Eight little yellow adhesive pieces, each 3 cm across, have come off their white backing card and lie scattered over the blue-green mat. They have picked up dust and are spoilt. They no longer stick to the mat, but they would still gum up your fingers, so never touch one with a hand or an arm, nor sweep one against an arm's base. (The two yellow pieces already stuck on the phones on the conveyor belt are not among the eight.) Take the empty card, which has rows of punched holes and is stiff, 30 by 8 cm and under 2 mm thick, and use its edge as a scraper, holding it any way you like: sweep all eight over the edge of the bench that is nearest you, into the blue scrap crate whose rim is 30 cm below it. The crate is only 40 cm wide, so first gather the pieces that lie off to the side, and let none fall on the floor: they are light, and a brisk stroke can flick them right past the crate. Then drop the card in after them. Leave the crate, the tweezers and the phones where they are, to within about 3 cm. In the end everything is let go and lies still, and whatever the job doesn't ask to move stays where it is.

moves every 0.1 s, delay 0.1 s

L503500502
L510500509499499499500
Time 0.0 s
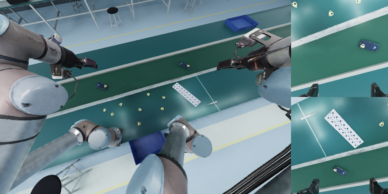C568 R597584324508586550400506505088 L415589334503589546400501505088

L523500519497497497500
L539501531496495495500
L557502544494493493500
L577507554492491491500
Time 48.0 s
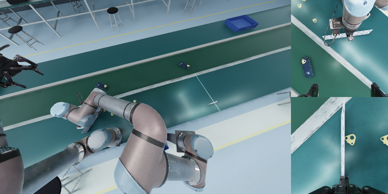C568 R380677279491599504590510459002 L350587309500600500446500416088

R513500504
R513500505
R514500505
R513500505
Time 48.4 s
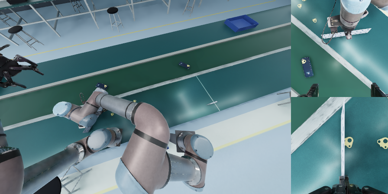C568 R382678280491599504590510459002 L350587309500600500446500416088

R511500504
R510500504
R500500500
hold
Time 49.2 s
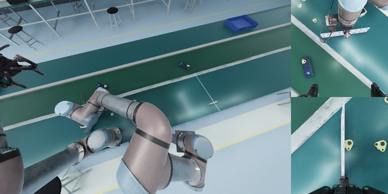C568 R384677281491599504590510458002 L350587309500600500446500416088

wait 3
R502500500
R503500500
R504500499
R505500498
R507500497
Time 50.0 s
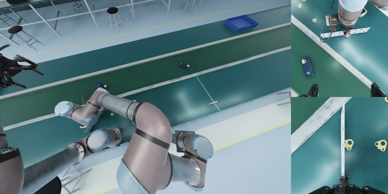C568 R384678280491599504590510458002 L350587309500600500446500416088

R507500497
R508500496
R509500496
R510500495
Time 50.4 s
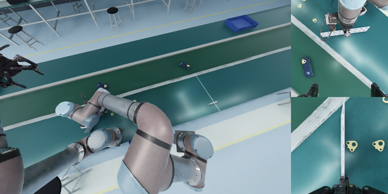C568 R386678280491599504590510458002 L350587309500600500446500416088

R511500495
R512500495
R512500494
R512500494
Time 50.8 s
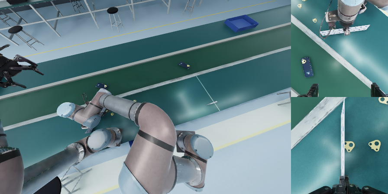C568 R388678279491599504590510458002 L350587309500600500446500416088

R513500494
R513500494
R513500494
R512500494
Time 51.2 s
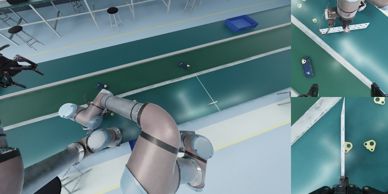C568 R391678277491599504590510458002 L350587309500600500446500416088

R512500494
R512500494
R512500494
R512500494
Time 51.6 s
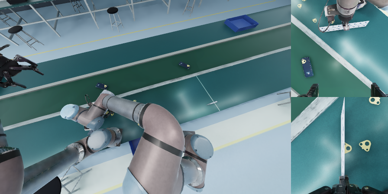C568 R393678276491599504590510458002 L350587309500600500446500416088

R512500494
R510500495
R509500496
R508500496
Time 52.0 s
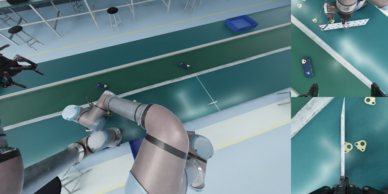C568 R396678275491599504590510458002 L350587309500600500446500416088

R507500496
R506500497
R504494498
R501488499
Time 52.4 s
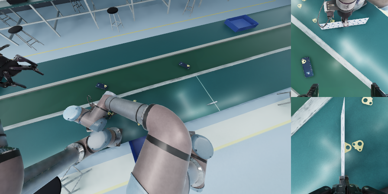C568 R397678274491599504590510458002 L350587309500600500446500416088

R499482500
R498483501
R497485501
R498490501
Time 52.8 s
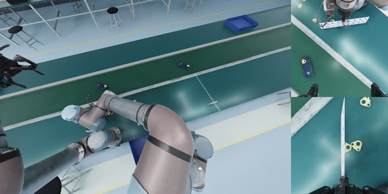C568 R398675274491600504590510458002 L350587309500600500446500416088

R498493501
R499495501
R499496501
R499497500
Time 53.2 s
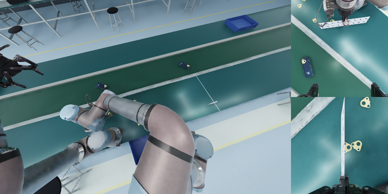C568 R397674274491600504590510458002 L350587309500600500446500416088

R500498500
hold
hold
hold
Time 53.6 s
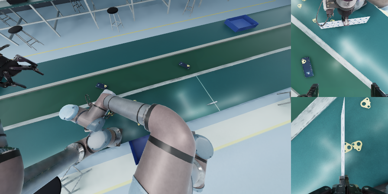C568 R397673275491599504590510458002 L350587309500600500446500416088

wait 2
R504502510499504500499
R513502534499516500499
R527502567499533500499
R543502597500548500499
R557502615500559500499
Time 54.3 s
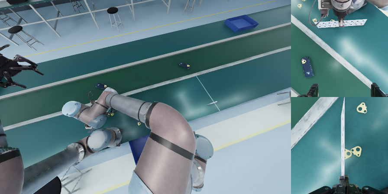C568 R400673282491599505585510448002 L350587309500600500446500416088

R548502594500548500499
R549501588500546500499
R541501568500536500499
R530500548500525500499
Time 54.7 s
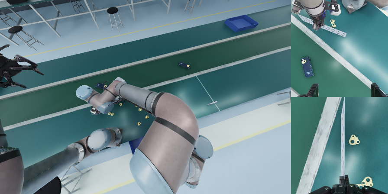C568 R411674306494600508555510417002 L350587309500600500446500416088

R520500530500516500499
R511500516500509500499
R506500508500504500499
R503500504
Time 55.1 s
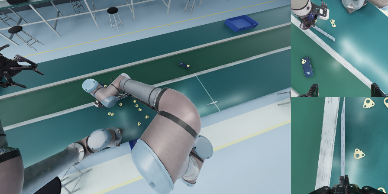C568 R416674315495599509541510409002 L350587309500600500446500416088

R501500502
hold
hold
hold
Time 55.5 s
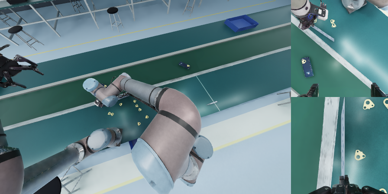C568 R417674316495599509539510409002 L350587309500600500446500416088

R500503499
R500506498
R501509497500498500499
R501511497
R502511495500497499499
R502509494500496499499
R503508493500495499499
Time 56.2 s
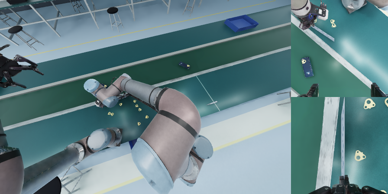C568 R417676315495599509541510409002 L350587309500600500446500416088

R503506493500495500499
R503505493500495500499
R503503493500495500499
R502502494500495500499
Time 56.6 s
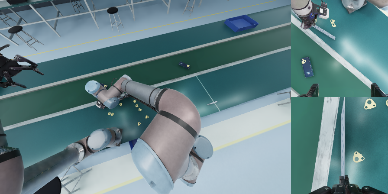C568 R418677314495599509544510411002 L350587309500600500446500416088

R502502494500495500499
R501501494500496500499
R501501495500496500499
R501501495500497500499
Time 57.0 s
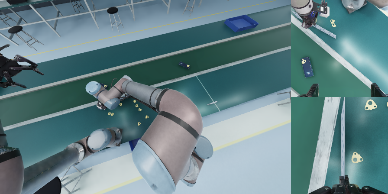C568 R419677313495599509547510413002 L350587309500600500446500416088

R501501495500497500499
R501501495500497500499
R501501495500497500499
R502501495500496500499
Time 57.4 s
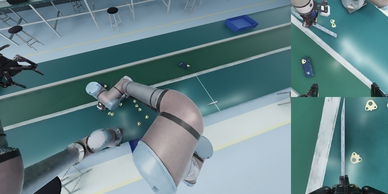C568 R419678312495599509549510414002 L350587309500600500446500416088

R502501495500496501499
R502502495500496501499
R501502495500497500499
R501501496
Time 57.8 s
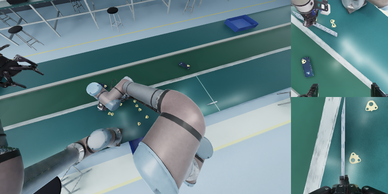C568 R420678312494599509552511415002 L350587309500600500446500416088

R500502497
R500502497
R500502497
R500501498
R500501498
R500501498
R500501498
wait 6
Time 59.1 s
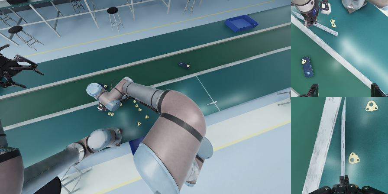C568 R420678311494599509553511416002 L350587309500600500446500416088

hold
R501501498499499500499
R502500497499498500499
R503500495499496500499
R504500494499495500499
R505500493500494500499
R505500493500493500499
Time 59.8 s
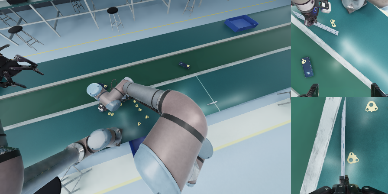C568 R420678310494599508556510417002 L350587309500600500446500416088

R506500492500492500499
R507500491500491500499
R508500489500490501499
R509500488500489501499
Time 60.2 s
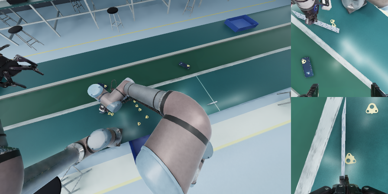C568 R422678308494599508561510421002 L350587309500600500446500416088

R510500488500489501499
R511500488500488500499
R511500489500488500499
R512500489500488500499
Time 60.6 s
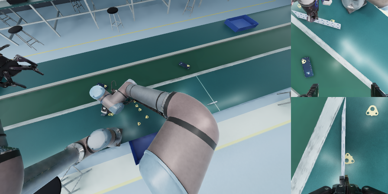C568 R424678305493599508568511427002 L350587309500600500446500416088

R512500489500488500499
R512500489499488500499
R513500490499488500499
R513500491499488500499
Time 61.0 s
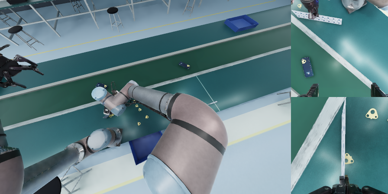C568 R427678303492599507575510435002 L350587309500600500446500416088

R510500493500491500499
R510500494500491500499
R509500494500492500499
R509500495500493500499
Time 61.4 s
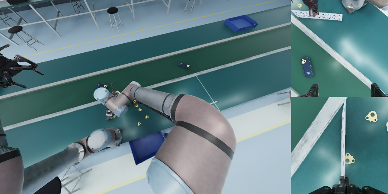C568 R430678301492599506581510442002 L350587309500600500446500416088

R508500495500493500499
R508500495500493500499
R508500496500493500499
R507500496500494500499
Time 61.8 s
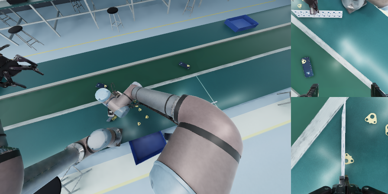C568 R432678300492600505584510447002 L350587309500600500446500416088

R507500497500494501499
R506500497500495501499
R506500498500495501499
R505500498500496500499
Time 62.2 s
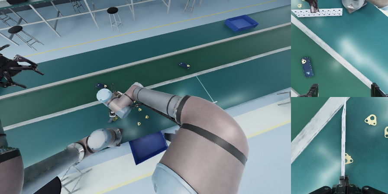C568 R434678299491599505587510451002 L350587309500600500446500416088

R505500498500496500499
R504500498500497500499
R504500499
R504500499500498500499
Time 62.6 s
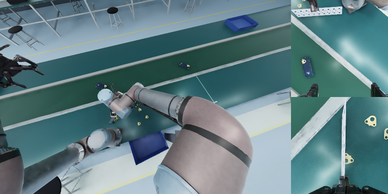C568 R435678298491599504588510454002 L350587309500600500446500416088

R504500499500497500499
R504500499
R504500499500497500499
R504500499
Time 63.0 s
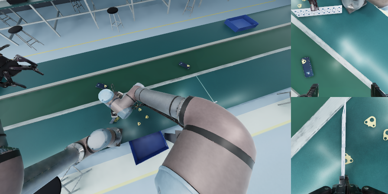C568 R436678298491599504589510456002 L350587309500600500446500416088

R504500499500497500499
R504500499500497500499
R504500499500497500499
R503500499
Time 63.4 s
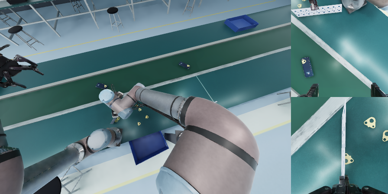C568 R437678297491599504590510459002 L350587309500600500446500416088

R502500500
hold
hold
hold
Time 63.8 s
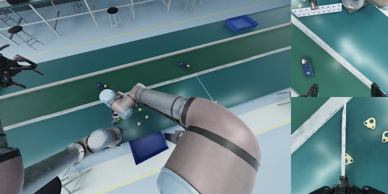C568 R437678297491599504591510460002 L350587309500600500446500416088

R502500500500499500499
R504500499500497500499
R506500498500495500499
R508500497500494500499
R510500496500492500499
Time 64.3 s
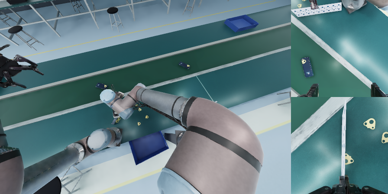C568 R438678297490599504592510462002 L350587309500600500446500416088

R511500496500491500499
R513500496500490500498
R514500496500489500498
R515500496500489500498
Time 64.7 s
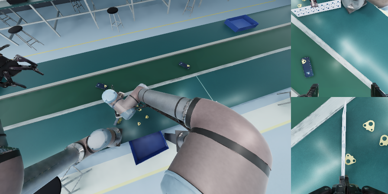C568 R441678296490599503594510469002 L350587309500600500446500416088

R515500496500488500498
R515500497500488500498
R515500497500488500499
R516500497500488500499
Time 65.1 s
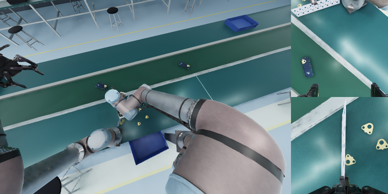C568 R444678295490599502597510478002 L350587309500600500446500416088

R516500498500488500499
R516500498500488500499
R516500499500487500499
R516500499500487500499
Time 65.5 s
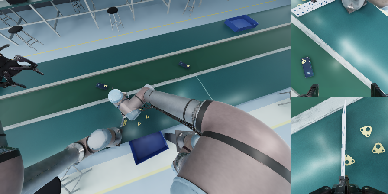C568 R448678295490599501599510488002 L350587309500600500446500416088

R516500499500487500499
R516500500500488500499
R516500500500488500499
R516500501500488500499
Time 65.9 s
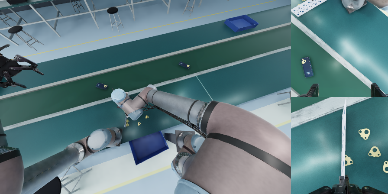C568 R452678295490599500599510499002 L350587309500600500446500416088

R516500501500488500499
R513500501500491500499
R512500501500491500499
R511500501500492500499
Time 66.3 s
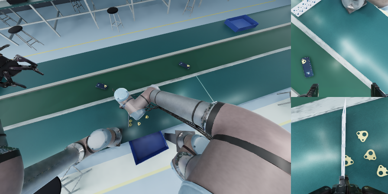C568 R456678295490599499599510509002 L350587309500600500446500416088

R510500501500492500499
R510500502500492500499
R509500502500493500499
R508500502500494500499
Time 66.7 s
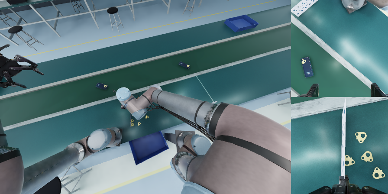C568 R458678296490599498598510515002 L350587309500600500446500416088

R504494501500497500499
R501489500500500500499
R498483500
R497483500
